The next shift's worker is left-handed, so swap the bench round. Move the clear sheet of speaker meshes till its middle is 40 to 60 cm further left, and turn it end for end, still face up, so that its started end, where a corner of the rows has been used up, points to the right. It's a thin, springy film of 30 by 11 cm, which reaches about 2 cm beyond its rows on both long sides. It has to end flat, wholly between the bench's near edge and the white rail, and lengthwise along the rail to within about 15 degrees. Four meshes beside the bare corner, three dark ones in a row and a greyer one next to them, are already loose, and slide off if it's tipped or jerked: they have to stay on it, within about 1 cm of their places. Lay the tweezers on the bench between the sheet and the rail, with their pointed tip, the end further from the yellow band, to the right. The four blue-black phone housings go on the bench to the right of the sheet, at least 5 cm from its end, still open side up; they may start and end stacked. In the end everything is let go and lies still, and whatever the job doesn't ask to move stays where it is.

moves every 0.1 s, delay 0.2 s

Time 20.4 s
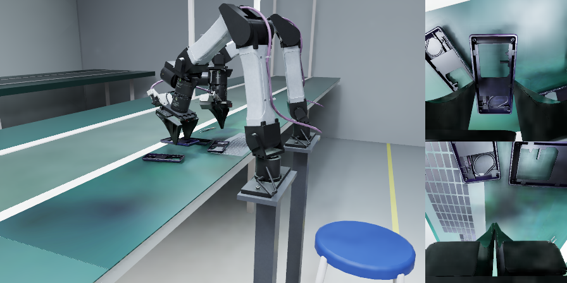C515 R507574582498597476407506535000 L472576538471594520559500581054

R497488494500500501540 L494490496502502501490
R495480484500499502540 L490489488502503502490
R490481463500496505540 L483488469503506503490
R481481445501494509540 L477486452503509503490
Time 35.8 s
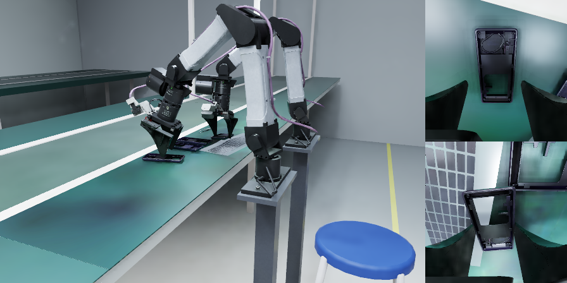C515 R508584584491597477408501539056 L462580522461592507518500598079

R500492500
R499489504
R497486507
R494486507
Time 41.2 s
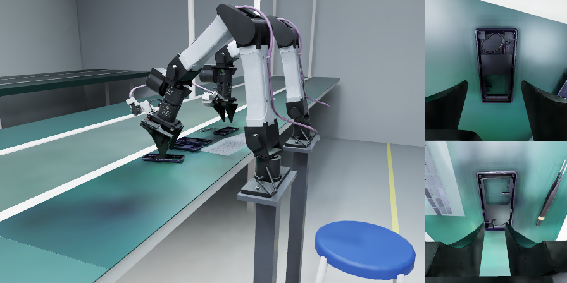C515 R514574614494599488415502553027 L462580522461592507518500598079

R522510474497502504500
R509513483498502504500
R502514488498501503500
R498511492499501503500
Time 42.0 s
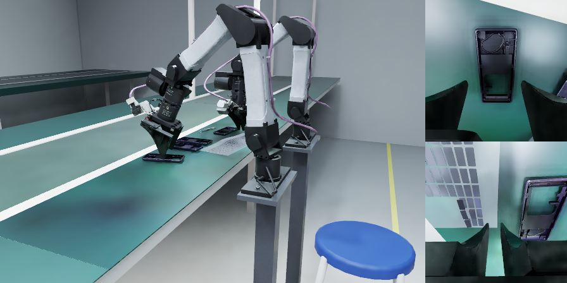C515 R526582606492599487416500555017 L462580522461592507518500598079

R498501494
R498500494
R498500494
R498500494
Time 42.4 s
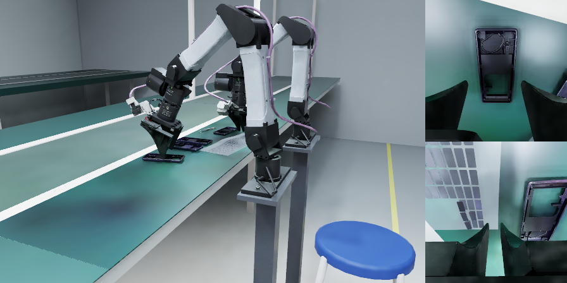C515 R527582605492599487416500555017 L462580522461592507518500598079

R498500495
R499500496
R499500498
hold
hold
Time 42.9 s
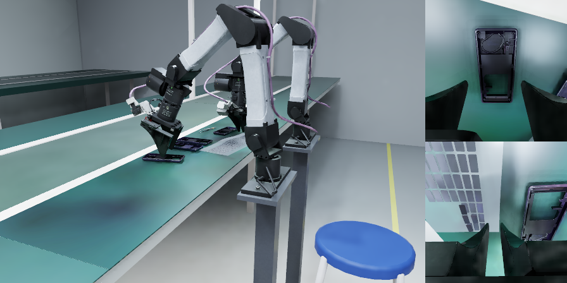C515 R526583604492599486416501555017 L462580522461592507518500598079

hold
R499505500
R498510500
R500510499
R502507498
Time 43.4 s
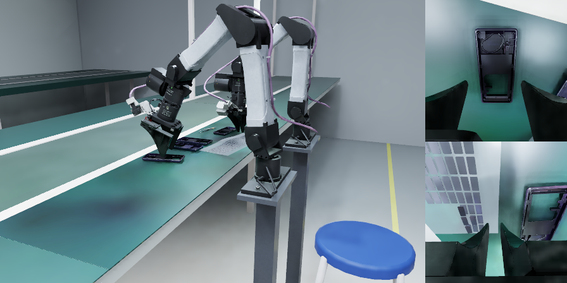C515 R526583604491599486416500555017 L462580522461592507518500598079

R502503499
R501502500
R501502500
R501502500
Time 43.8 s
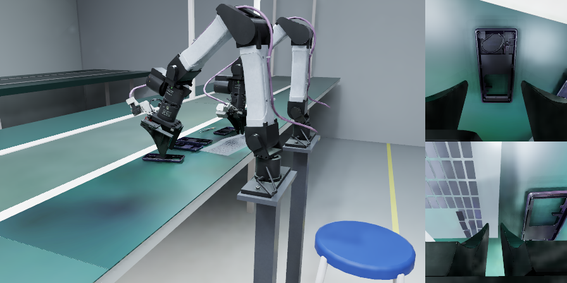C515 R526585604491599486416500555017 L462580522461592507518500598079

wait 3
R501501500500500499494 L497501502
R501501500500500499494 L495501504500498500500
R501501500500500500486 L495508504
R501501500500500499487 L497516502
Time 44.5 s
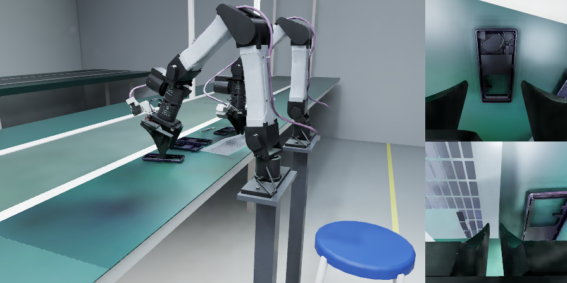C515 R526585604491599486416500555014 L461579522460592507518500598079

R503496499499500499493 L500522499
R502491499499500499493 L504526497497499497500
R499491496500499500493 L507524495496499496500
R495491494 L510523492496499495500
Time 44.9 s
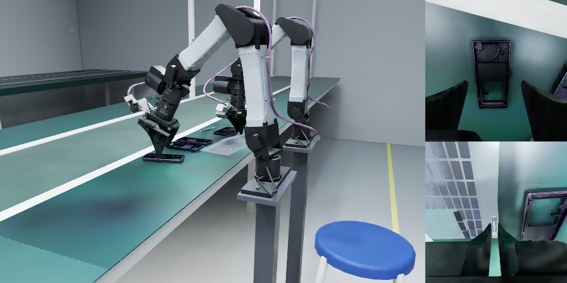C515 R525585604491599486416500555009 L458579524457590510518498598079

R489491490501496502493 L511522492496499495500
R488491487501495502493 L512522492496499495500
R485491482501494503493 L511521492496499495500
R482491479501494503493 L511521493496499495500
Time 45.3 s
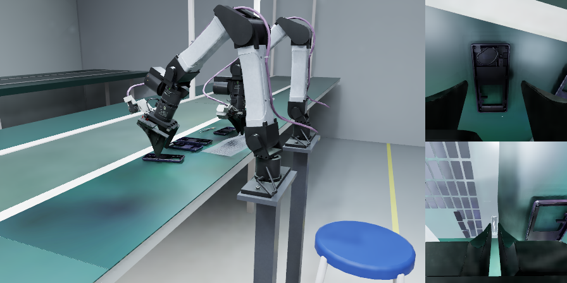C515 R526585600494599485415503552009 L458580524456589510518498598079

R479491476501494503493 L509517494497499495500
R476491475501495503493 L506510497498499497500
R473491475501497504493 L503504500
R472491475501498504493 L501501500
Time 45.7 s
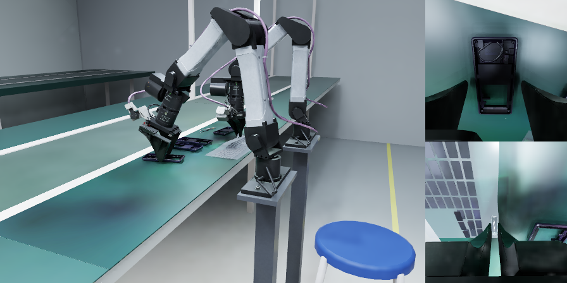C515 R523585592496599484410504544009 L460584522460591507518500598079

R471491475501500504493
R471491475501501504493
R472491477500502504493
R474491479500503504493
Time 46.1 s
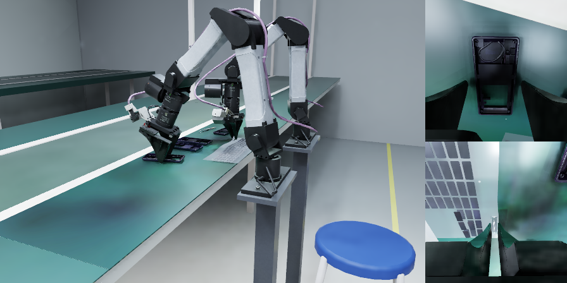C515 R518585582498599484408504539009 L460585522460591506517500599079

R476491482500503504493
R478491483500503505493
R480491487500503505493
R481491489500502505493
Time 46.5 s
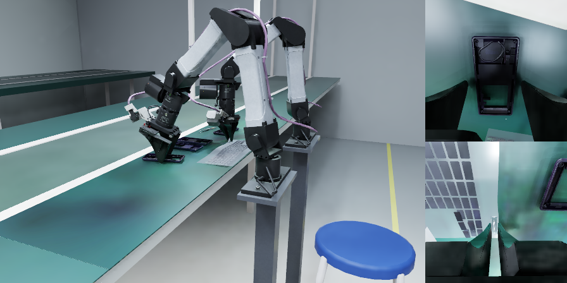C515 R515585576498599484408505539009 L460585522460592506517501599079

R483490493500502504493
R484490496500501505493
R485490498500501505515
R486490499500500505515
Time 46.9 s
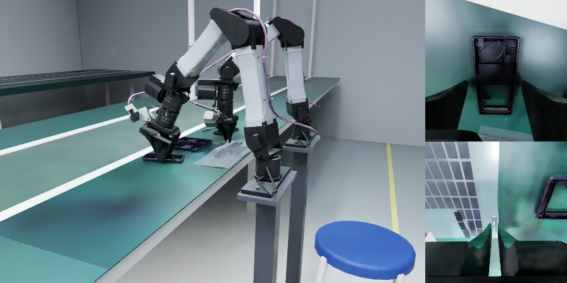C515 R513585572498599485409504540009 L460585522460592506517501599079

R486490499500500505512
R486490499500500505500
R488491500500500504500
R492494500
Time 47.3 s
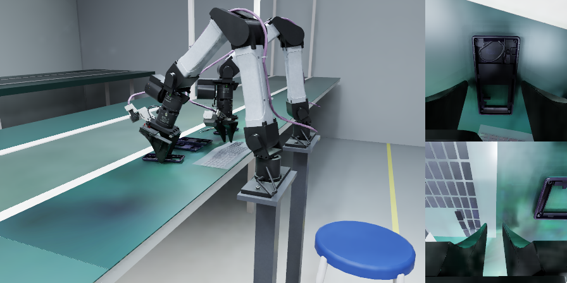C515 R512585572497599484409503541022 L460585522460592506517501599079

R496496500
R499498501
hold
hold
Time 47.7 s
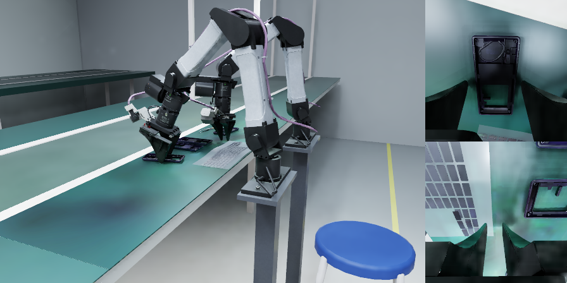C515 R509583572494599484409501541022 L460585522460592506517501599079

hold
hold
hold
hold
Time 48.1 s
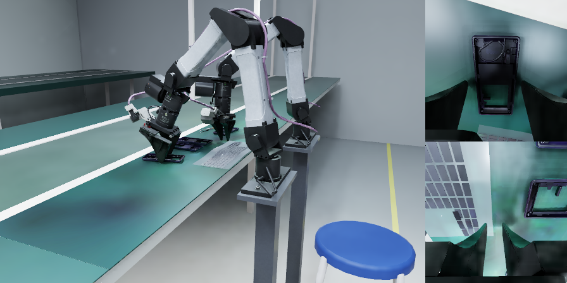C515 R509583572494599484409501541022 L460585522460592506517501599079

hold
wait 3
R500486500 L500500501500500500460
R499474500 L500499501500500500460
R497466500 L500498500500500500460
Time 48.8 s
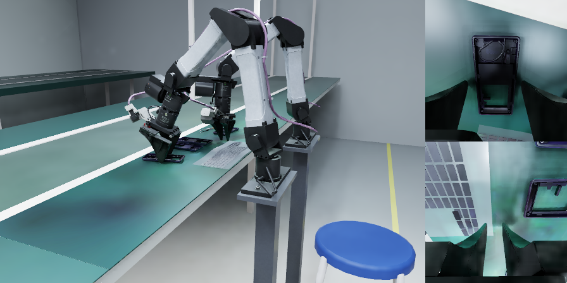C515 R509583572495599485409501541022 L460585522460592506517501599070

R495464499500500503500 L499496501501500501460
R498469502500503502500 L498483501501500501460
R500474505500505502500 L498470501501500501460
R509476524500512501500 L496460504502500503490
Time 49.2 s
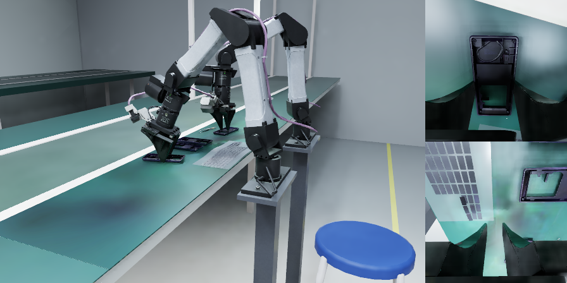C515 R509572572495599485409501541022 L461585522462592505517501599054

R518476543500517501500 L491454507504500506490
R524479561500522501500 L493457519505501507490
R527484567500522502500 L499465528505502506490
R530490569500521500512 L512475549505504505490
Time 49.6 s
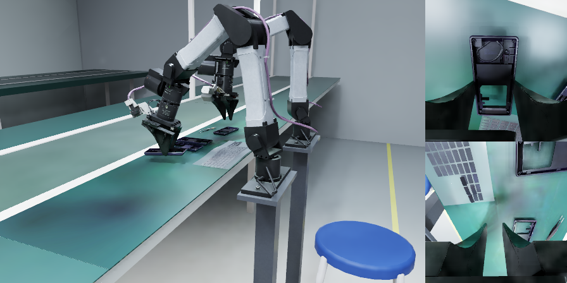C515 R513564581492599486415501553022 L462578521465594502517504599054

R533493569500520499512 L520482565504505504490
R533494568499519499507 L525488576504505503490
R531490568500518501500 L528495576503504502490
R528489569500518501500 L528497575503503502490
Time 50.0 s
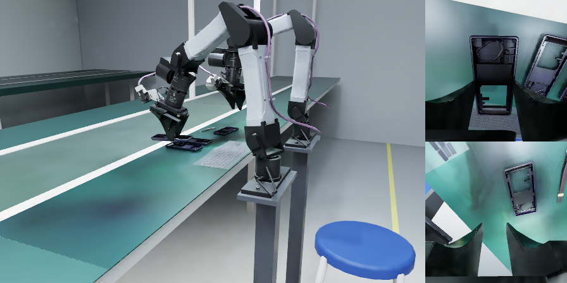C515 R523559606488599489435501576034 L467572537462592508525502597054

R528492568499518500500 L527495576503502502490
R528497567497518499500 L527494577503502502490
R528498566497518499500 L528494578504503502490
R524499558497515500500 L526505572504503502490
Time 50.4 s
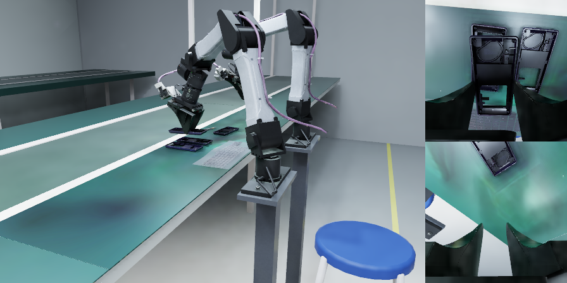C515 R533554630484599495457498590034 L478572562464593510534503594054

R520500550497513500500 L523516566504502502490
R515502534497509500500 L517522548502501501490
R510504525497507501500 L512522534
R505506512496504500500 L505517519
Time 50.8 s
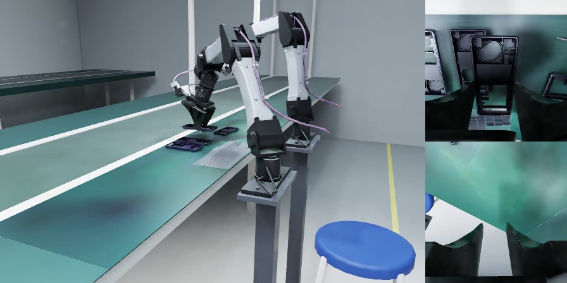C515 R540551649484599498474498596034 L486575583463592514540502592054

R502508505496502500500 L500513511503499502490
R500509500496500500500 L498508508503499502490
R500509499496500500500 L500508502
R501509499496500500500 L501509498
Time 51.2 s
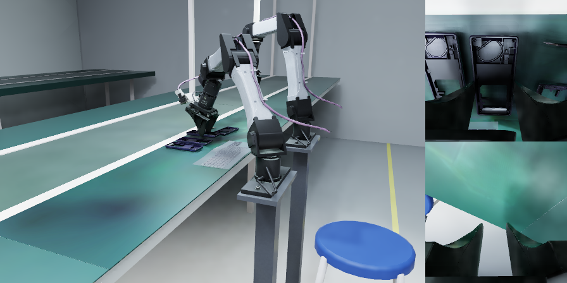C515 R542550655484599500479497598034 L489582591464592514540502591054

R501509499496500500500 L502509498
R500507499497500500500 L502508498
R500505499 L502508498
R500503499 L502508498
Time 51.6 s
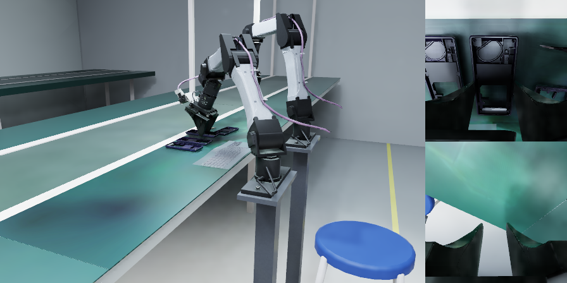C515 R542551655484599498480499598034 L489582592463591516540501592054

R500502499 L502508498
R501502499 L502507498
R501502499 L502505499
L501502500
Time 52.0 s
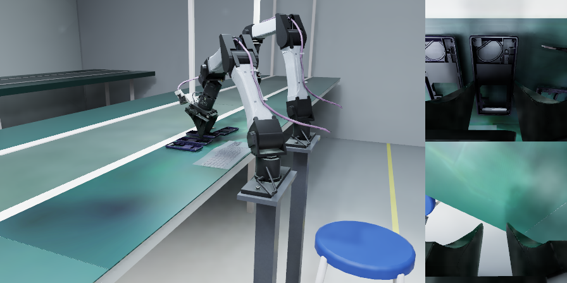C515 R542552655484599497479500598034 L489584592463591515540501592054

R501502499
hold
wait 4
L500498500500500500515
L500495500500500500515
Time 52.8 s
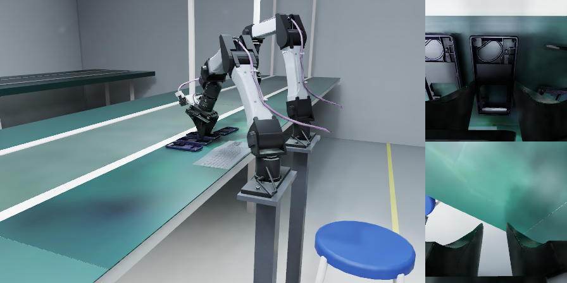C515 R542552655484599497479500598034 L489584592463592515540502592054

L499479503500500500513
L498463506
L496454512503500501500
L495453514506500502500
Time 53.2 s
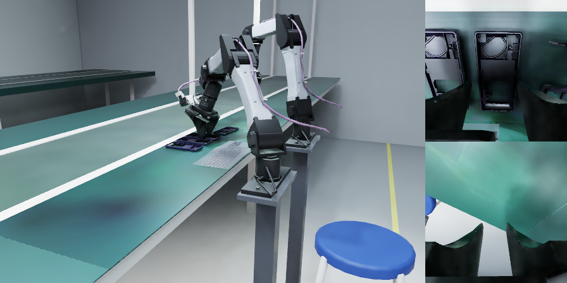C515 R542552655484599496479500598034 L490583590464592511540505592067

L500468506504507500500
L505481499502513499500
L513486490500528496500
L521484481498540493500
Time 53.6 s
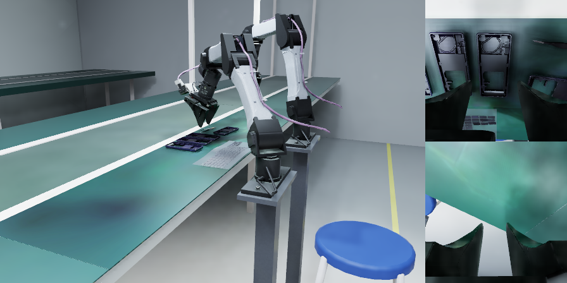C515 R543552655484599496479500598034 L489574592463592513541503591067

L526474478498550492460
L527470479499555492460
L528472480499558493465
L529477479498559493487
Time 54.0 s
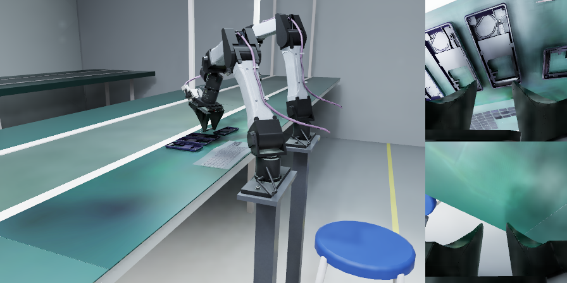C515 R543552655484599496479500598034 L494577586473595516566506575051

L529480478497560494493
L530480477497561495500
L529486480498557496500
L526492483500553497500
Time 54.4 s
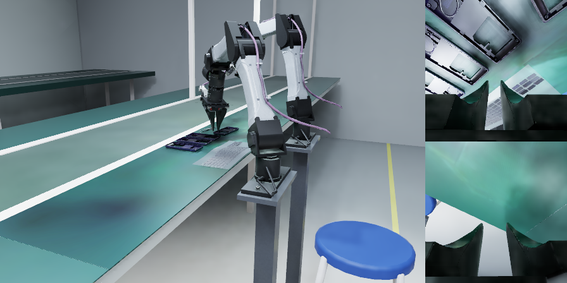C515 R543552655484599496479500598034 L502575577492598517597503524016

L520497487501541497500
L515500492502532497500
L509501500505520498500
L507502503506513498500
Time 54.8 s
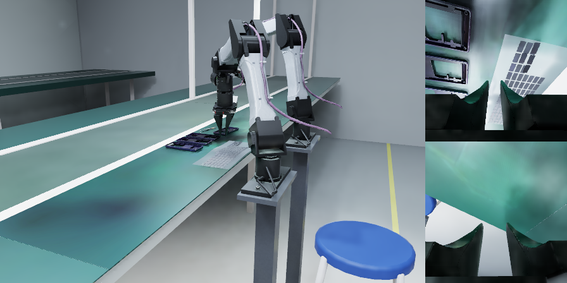C515 R543552655484599496479500598034 L509579569503599510597500477016

L506501503505507497500
L506499503505505497500
L506496504505503497500
L506494503504503496500
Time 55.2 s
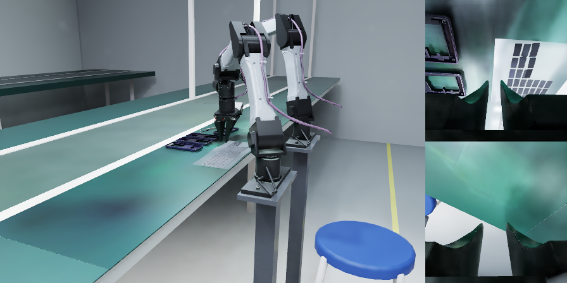C515 R543552655484599496479500598034 L509584569503599510594501466016

L506491504504503496500
L506490504504503496500
L506490504504502497500
L505490504504502497500
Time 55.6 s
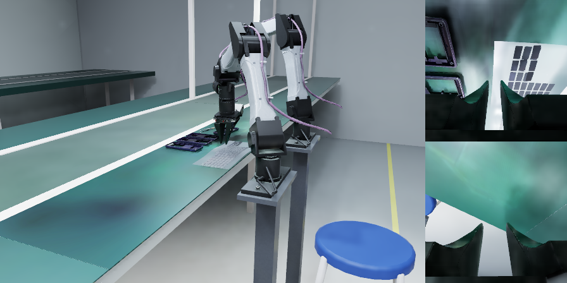C515 R543552655484599496479500598034 L510585569503599511594501465016

L505490504504502497500
L503490503503501498500
L502491503503501499500
L500494502
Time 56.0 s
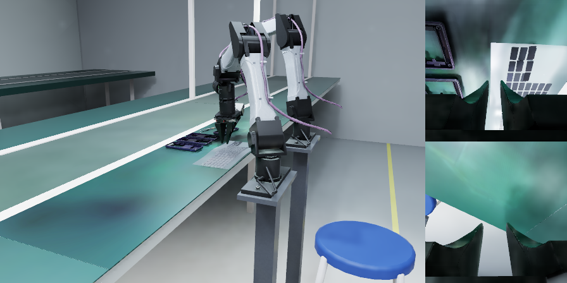C515 R543552655484599496479500598034 L511585569506599512593499464016

L500498501
L499500500
hold
hold
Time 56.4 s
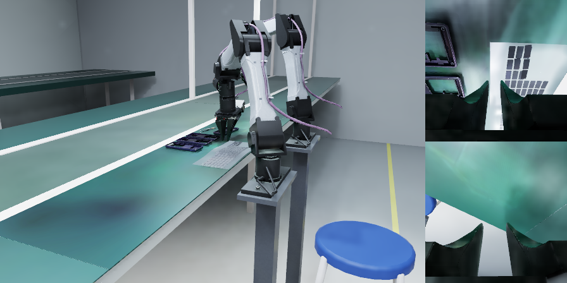C515 R543552655484599496479500598034 L511583570507599514593499463016

L503501504500502500500
L506501509500504500500
L506502509500504500500
L504503509
L501508507
L499512507
L500512506
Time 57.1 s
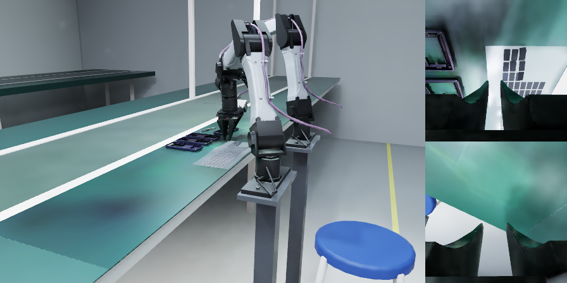C515 R543552655484599496479500598034 L513582571507599514592499460016

L500512504
L501512502
L501512502
L501512502
